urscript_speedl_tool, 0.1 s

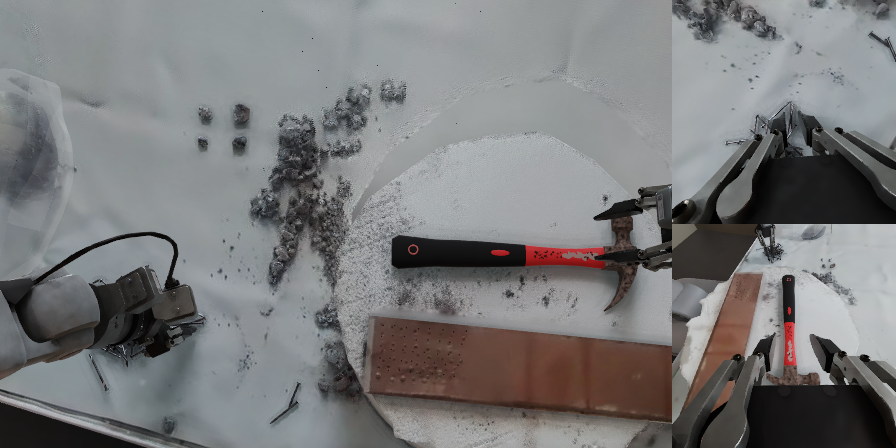R 320 1082 296, -70 71 2, 4 0 100, 49. L -202 1271 225, 32 94 12, 36 0 -93, 17. Camera 1288, 0 96 28, 100 0 0

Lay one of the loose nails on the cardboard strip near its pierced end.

speedl(in_tool([0.000, 0.000, 0.000, 0.00, 0.00, 0.00]), a=5) # right
rq_move(128) # right
speedl(in_tool([0.001, -0.002, -0.006, 0.00, 0.00, 0.00]), a=5) # left
rq_move(215) # left
